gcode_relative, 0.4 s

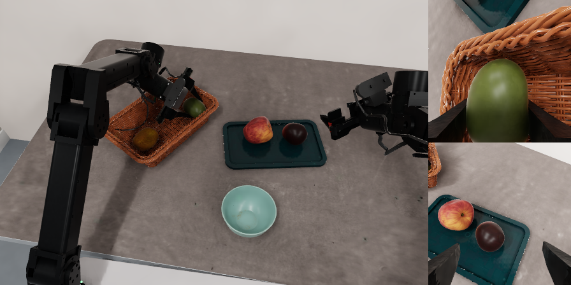R 423 -208 183, 66 48 -59, 58 -81 -1, 77. L 530 147 44, 20 -67 -71, -67 44 -60, 48. Camera -135 -2 722, 62 8 -78, 13 -99 0

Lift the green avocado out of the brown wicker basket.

T1 G91 G1 X0.0 Y0.0 Z0.0 A0.0 B0.0 C0.0 S77.9
T2 G91 G1 X-1.5 Y0.4 Z16.5 A0.1 B0.1 C0.0 S4.0
